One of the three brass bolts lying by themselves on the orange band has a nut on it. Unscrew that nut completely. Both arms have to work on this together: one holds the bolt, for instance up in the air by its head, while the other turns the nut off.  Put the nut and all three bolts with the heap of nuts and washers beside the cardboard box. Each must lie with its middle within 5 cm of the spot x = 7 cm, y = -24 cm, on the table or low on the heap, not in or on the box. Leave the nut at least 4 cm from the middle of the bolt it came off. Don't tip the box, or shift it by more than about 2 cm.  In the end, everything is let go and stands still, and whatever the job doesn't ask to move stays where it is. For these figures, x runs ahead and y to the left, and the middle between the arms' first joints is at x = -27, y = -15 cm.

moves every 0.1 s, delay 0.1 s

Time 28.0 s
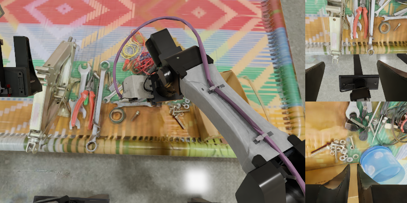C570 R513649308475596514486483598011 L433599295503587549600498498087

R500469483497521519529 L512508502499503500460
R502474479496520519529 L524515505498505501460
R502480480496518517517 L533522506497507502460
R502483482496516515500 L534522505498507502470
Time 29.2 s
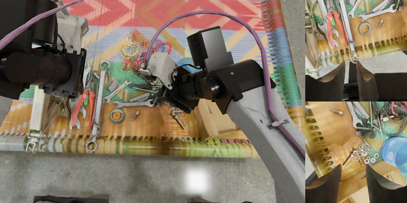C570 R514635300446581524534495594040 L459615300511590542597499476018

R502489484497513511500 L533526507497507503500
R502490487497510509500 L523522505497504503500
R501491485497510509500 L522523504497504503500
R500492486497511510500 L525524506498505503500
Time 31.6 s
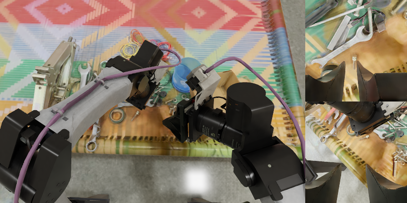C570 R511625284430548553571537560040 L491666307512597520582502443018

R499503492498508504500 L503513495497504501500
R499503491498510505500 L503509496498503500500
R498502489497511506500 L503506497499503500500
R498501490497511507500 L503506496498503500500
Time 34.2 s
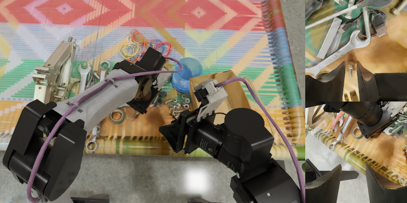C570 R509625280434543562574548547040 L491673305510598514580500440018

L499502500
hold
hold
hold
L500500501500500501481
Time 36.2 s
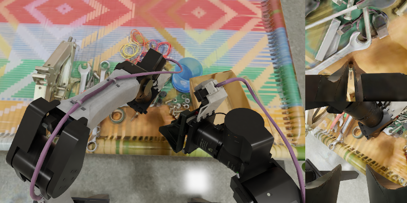C570 R509625280434543562574548547040 L491674304509599513580500440007

L504454507508495493493
L503460507506491494493
L502468505501484495493
L500470503497479496493
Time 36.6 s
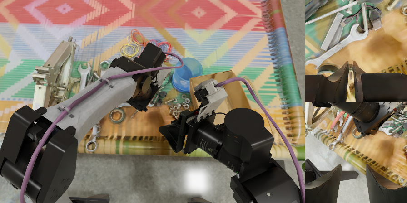C570 R509625280434543562574548547040 L491667305511598515582500442007

L500470505497475495493
L501474506496474495493
L498479504494472496493
L497481504493472496493
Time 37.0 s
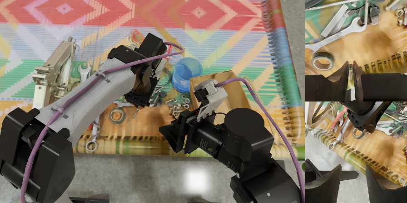C570 R509625280434543562574548547040 L492659304509599512591497460007

R498501502497502503500 L498482503493472496493
R496502504494504505500 L498482503493472495493
R494503506489508509500 L499482503493471495493
R492504507485510512500 L499482502492471495493
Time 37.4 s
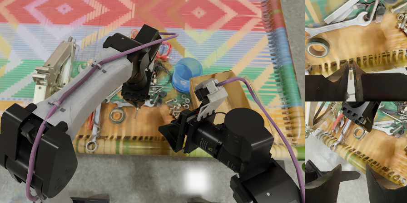C570 R509625280434543562574551544040 L491655303507600505599494484007

R491505508483511515500 L499482502492471496493
R490505508482512516500 L498482502492472496493
R490506508481512516500 L498482501493472496493
R490505508481513516500 L498482501493472496493
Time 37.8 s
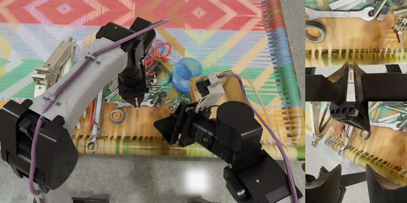C570 R506628283435545561570566527040 L490651302507600496599493510007

R490504508481513516500 L498482500492472496493
R490505508481513516500 L497482501492472496493
R491505508481513516500 L497482500492471496493
R491505508481513516500 L497483500492471497493
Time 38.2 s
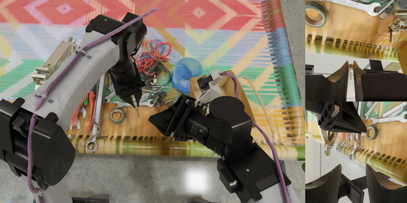C570 R503629286435546561561579505040 L489647301510599489594495534007

R491504508482512515500 L497483500492473497493
R491503507484511514500 L498482501494476497493
R493503506486509512500 L498484501495479497493
R494503506487509511500 L497484501496480497493
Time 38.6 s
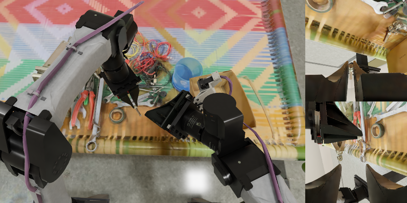C570 R500631288436548560549586485040 L487645300513598482583499555007

R494503506488509511500 L497483500496480497493
R493503506488509511500 L496482499496479497493
R495503504491506508500 L497483500498484497493
R497502503494504504500 L497484500500489497493
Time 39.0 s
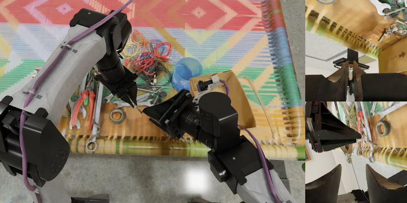C570 R499632290436548560539588471040 L487644300516596478573503568007

R499500502497502502500 L497485499501493497493
R499499502 L497486499501495497493
R499499502 L497486499502495497493
L496486499502495497493
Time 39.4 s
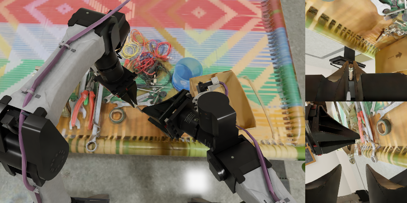C570 R498632290436549559536587468040 L487643300517596477571504571007

L497487499502496498493
R499498501 L498491498
R499498501 L499497498
R499498501 L500501498
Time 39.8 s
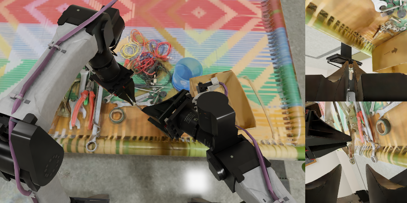C570 R498633290436549559536587466040 L486639300520596481568501573007

R500498501 L499502498
R500498501 L499502499
R500498501
R500498501
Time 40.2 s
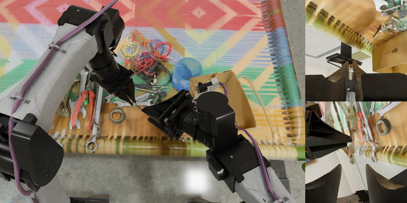C570 R498633290436549559536587466040 L486640300520596480568501574007

R500498501
R497499504
R494500507502500501500
R490503511502500502500
R489504513502501503500
R492505508
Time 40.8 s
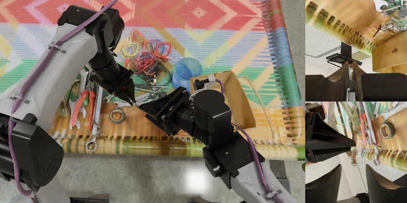C570 R496633293435546560534589470040 L486640300520596480568501574007

R493506506499501501484
R493505506500500501484
R494505507500500501491
R495504506
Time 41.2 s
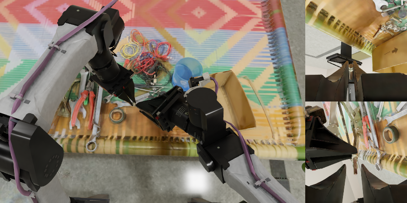C570 R493635295434544561533590470024 L486640300520596480568501574007

R494502505501500502500
R493501506
R494503505
R495504503
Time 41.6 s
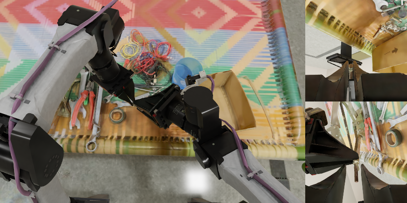C570 R491636297433542561531591472024 L486640300520596480568501574007

R497501503
R498498502
R499497502
R499497502
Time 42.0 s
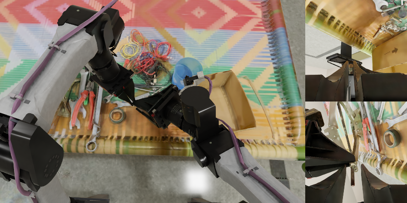C570 R491637298434543561532590471024 L486640300520596480568501574007

R499497502
R499497502
R499497502
R499497502
R499498501
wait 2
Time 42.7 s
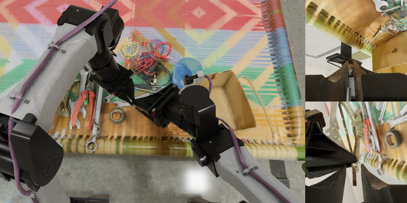C570 R490636298434543561531590471024 L486640300520596480567501574007

hold
R499500501501500501492
R498501501501500501492
R499502501500500500479
R500502500499501500483 L502500499
R501498500500501500492 L502500499
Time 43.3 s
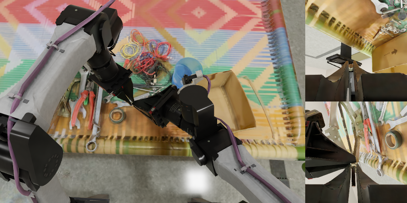C570 R490637299433542561531591471009 L485640300520596480567502574007

R501498500500501500492 L502500499
R501498500501501500492 L502500499
R501498500506497495492 L502500499
R500497500512494490492 L502500499
R500496500517491485492 L502500499
R500496501520489483492 L502500499
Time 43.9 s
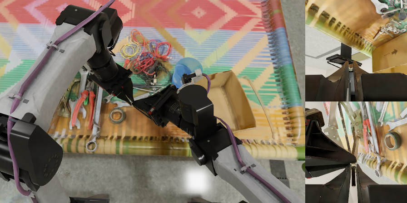C570 R490637299434543561536590476009 L485640300519596480567502574007

R500496500521488482492 L502500499
R500496500522487481492 L502500499
R500496500522487480492 L502500499
R500496500522487480492 L502500499
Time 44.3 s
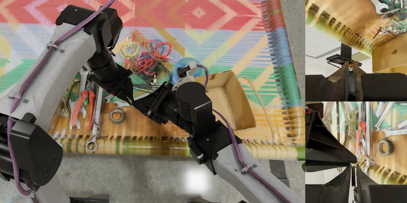C570 R489636299434542562552586497009 L485640300519596480567502574007

R500496500522487481492
R499496500522487481492
R499496500522487481492
R499496500522487481492
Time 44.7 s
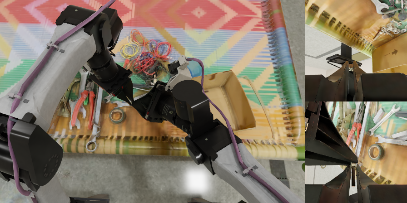C570 R489636298433542561565574520009 L485640300519596480567502574007

R500496499522487481492 L502499500
R500496499522487481492 L502499500
R499496499522487481492
R499496499522487481492
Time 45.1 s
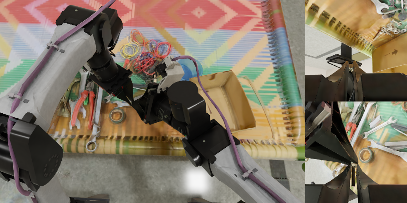C570 R488635298434542562573555541009 L485640300519596480567502574007

R499497499522487481492
R499497499522487481492
R499497499521486480492
R499497499521486480492
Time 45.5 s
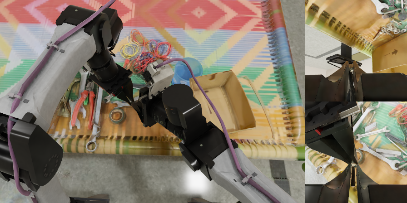C570 R488635298434541562575532559009 L485640300519596480567502574007

R499498499521486481492
R499498499521487481492
R499498499521487481492
R499498499521487481492 L502499500
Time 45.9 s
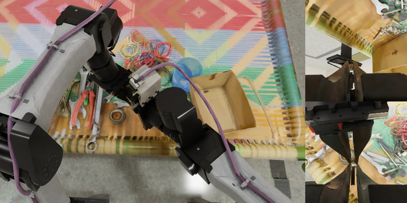C570 R487635297433542562570506571009 L485640300519596480567502574007

R499499499521487481492 L502499500
R499499499522486481492 L502499500
R499499498522486481492 L502499499
R500500498522486481492 L502499499
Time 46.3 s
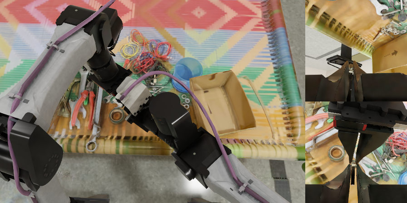C570 R487635297434542562560480578009 L485640300519596481567502574007

R500500498522486481492 L502499499
R500500498522486481492 L502499498
R502499496516490487492 L502499499
R505498495511493492492 L502499499
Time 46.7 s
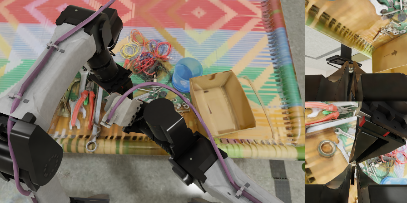C570 R487635296434543562544456578009 L485640300519596481567502574007

R507496494506496496492 L501499499
R508495491504496498492
R509494490503497499492 L497501500
R509494489503497500492 L495502502502501503493
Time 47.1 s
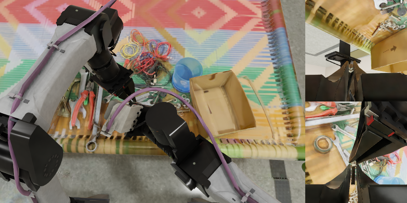C570 R489634295434543562540450577009 L487639299523595479567500574007

R510494489503497500492 L492503504502500504493
R510493488502497500492 L490504505503500504493
R509494488502497500492 L491504505503500504493
R509495490502498501492 L491504505503500504493
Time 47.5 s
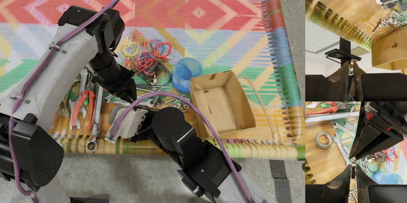C570 R491632292434543562539449576009 L488639298524594477567500574007

R508496491 L491503504502500504493
R508496491 L492503504502500504493
R508496492 L494502503501500503493
R508496492 L496502502
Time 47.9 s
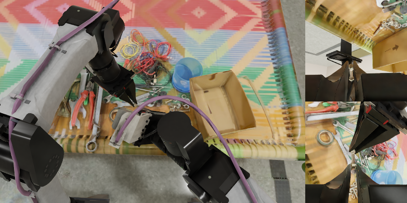C570 R493631290434542562539448576009 L487639299522595478568501574007

R506497494 L497501501
R505501495
R504509496499498498492 L502499500
R504511497498498497492 L503498499
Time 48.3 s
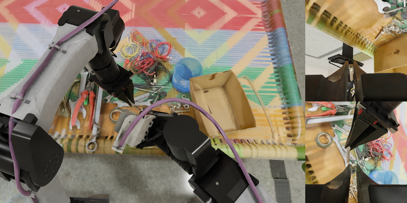C570 R494627289433538563540447575009 L485640299518596479568503573007

R504511497498498497492 L503498499
R503511497498498498492 L503498500
R502510496498498498492 L503499500
R502509496 L503499500
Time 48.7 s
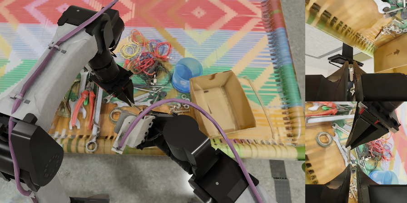C570 R494628289432539562539447575009 L485640299518596479568503573007

R502507498 L502499500
R502504499
R502502500
R502501501
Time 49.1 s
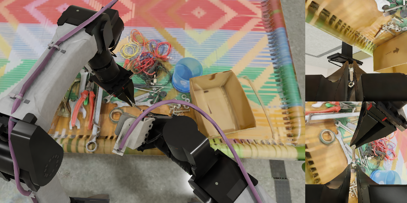C570 R494630288432541561537447577009 L486640299520596479568502573007

hold
hold
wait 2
R504502503498500496492 L494500500502497502493
R508505507496499491492 L487500500503494504493
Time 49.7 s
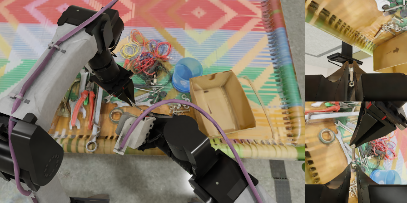C570 R495631288433542561537448577009 L486640299520596479568502574007

R510503514495499486492 L476500498504489507493
R509496521495497483492 L468497495505486510493
R509492525496496482492 L463493495508484512493
R509493526497495481492 L462493495509483513493
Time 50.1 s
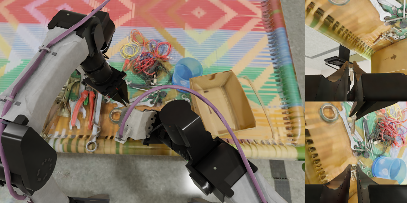C570 R501637290444562554527452584009 L480641300518597483561503580007

R509495526497495481492 L461495495508482514493
R510496527496495480492 L460497495507482514493
R512498529496496479492 L460498495507482514493
R513500531497496479492 L460498495507482515493
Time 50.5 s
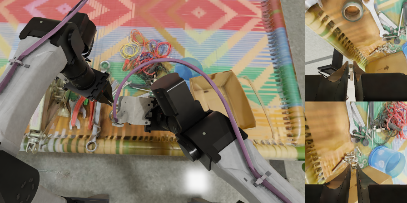C570 R507640294458580543512458590009 L469640299510599492546503589007

R516504532497496478492 L471498495506487512493
R518508533497496477492 L482498496504492508493
R519514535498497479492 L490499496502496505493
R519519536498497481492 L493499496502497504493
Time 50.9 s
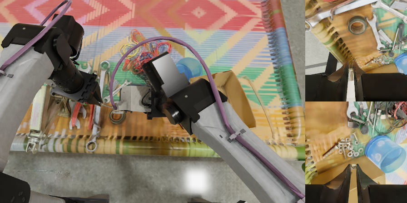C570 R512644301478592533499466594009 L462640299503600497536502593007

R518519532499497484492 L493499495502497504493
R515522530501498489492 L494499495502497504493
R513525529502498494492 L495498496502498503493
R511529529503499496492 L497498498
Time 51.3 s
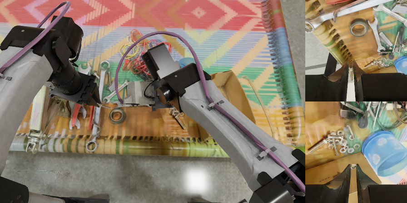C570 R518653309490595528493471595009 L461640298500600498534502594007

R510527520501499496492
R508531508497498495492
R506531504495498495492
R504530503495499496492
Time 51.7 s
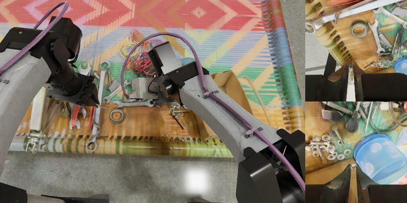C570 R521661315492595529492470595009 L460640298499600499533502594007

R504525502496500497492
R503521501497500497492
R502519501497500497492
R502519501497500497492
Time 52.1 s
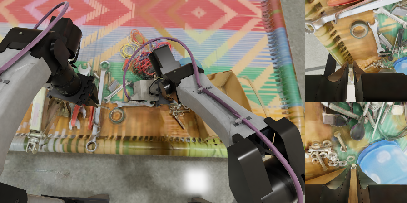C570 R522667315494597525491474596009 L460640298499600499533502594007

R502518501497500497492
R502516501498500497492
R502516501498500497492
R502516501498499497492
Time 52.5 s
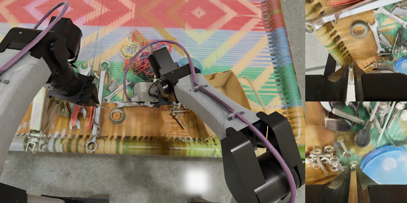C570 R522670315495597523491477597009 L460640298499600499533502594007

R502514501498499497492
R502511501
R502509501
R502508501
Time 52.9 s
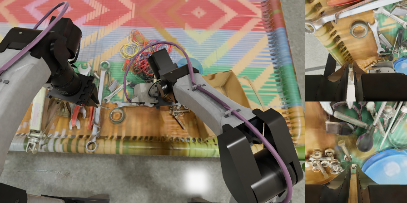C570 R522672315496598522490478597009 L460640298499600499533502594007

R502508501
R501508501
R501507501
R501504501
hold
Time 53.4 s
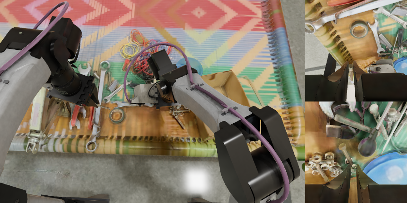C570 R522674315497598521490479597009 L460640298499600499533502594007

hold
hold
R499500500500500500514
R499499500500500500505
hold
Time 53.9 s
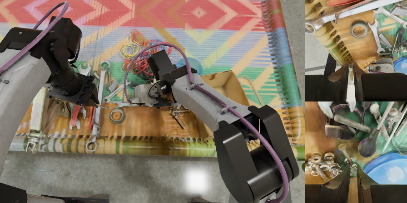C570 R522674315497598521489479597014 L460640298499600499533502594007

hold
R498489502502500501500
R498480504505500503500
R497466505508500504500
R496453506511500506500
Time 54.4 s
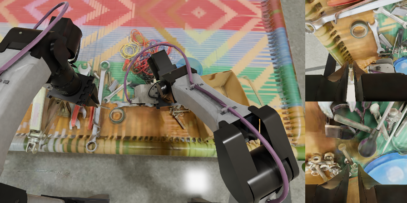C570 R522673315497598521489479597014 L460640298499600499533502594007

R497448504506503506500
R499452500499506506500
R498452501494510507500
R496447504492514509500
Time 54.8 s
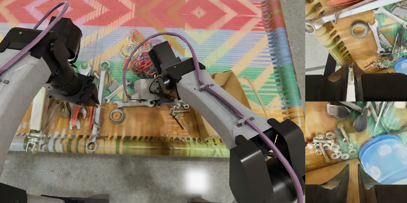C570 R523661314497598521492479597014 L460640298499600499533502594007

R493459506495512509500
R494465503494513510500
R499465496489515510500
R498471499492513510500
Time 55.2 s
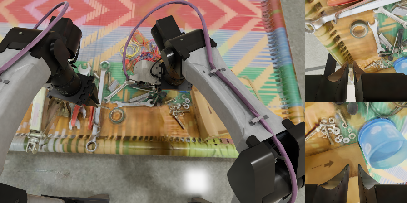C570 R524647313495599512504489599014 L460640298499600499533502594007

R502470499497516511500 L513504502
R508469491496519511500 L526508503502500499493
R513470488497520511500 L538511504503500499493
R514471491501520511500 L542514502502499499493
